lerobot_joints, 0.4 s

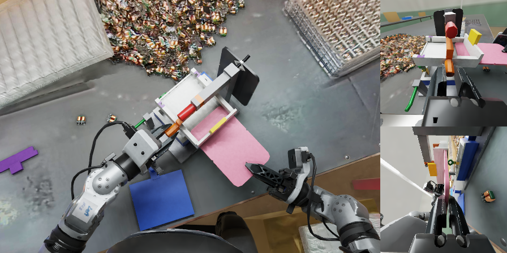R joints -8 -46 23 22 93 45 63, 211 -119 82, 45 89 9, 8 6 -100, 5. L joints -2 37 -16 -30 -19 22 -16, 277 45 105, 69 -68 -26, -72 -69 -10, 16. Camera 107 3 718, 28 0 -96, 2 -100 0
{"right_j1.pos": -8.0, "right_j2.pos": -46.5, "right_j3.pos": 23.0, "right_j4.pos": 21.8, "right_j5.pos": 93.2, "right_j6.pos": 45.5, "right_j7.pos": 63.3, "right_grip.pos": 6, "left_j1.pos": -2.4, "left_j2.pos": 37.3, "left_j3.pos": -16.2, "left_j4.pos": -29.7, "left_j5.pos": -18.8, "left_j6.pos": 21.8, "left_j7.pos": -15.7, "left_grip.pos": 20}

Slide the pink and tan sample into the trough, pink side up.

{"right_j1.pos": -9.9, "right_j2.pos": -44.9, "right_j3.pos": 22.8, "right_j4.pos": 21.7, "right_j5.pos": 94.7, "right_j6.pos": 45.9, "right_j7.pos": 59.8, "right_grip.pos": 0, "left_j1.pos": -2.4, "left_j2.pos": 37.3, "left_j3.pos": -16.2, "left_j4.pos": -29.7, "left_j5.pos": -18.8, "left_j6.pos": 21.8, "left_j7.pos": -15.7, "left_grip.pos": 0}
